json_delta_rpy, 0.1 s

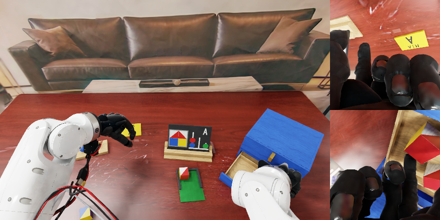R 407 -326 33, -10 11 -99, -34 93 14, 41, tips -59 -130 167, -31 -175 165, -30 -151 102, -14 -149 95, -3 -130 70. L 537 108 127, -16 -63 -76, 97 2 -22, 23, tips -23 140 199, -9 161 188, -1 133 118, 2 131 100, 14 126 83. Camera 165 -9 616, 73 1 -68, 1 -100 0

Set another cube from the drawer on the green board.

{"right": {"position": {"x": 0.3, "y": -0.2, "z": -2.1}, "grip": 0.46}, "left": {"grip": 0.28}}
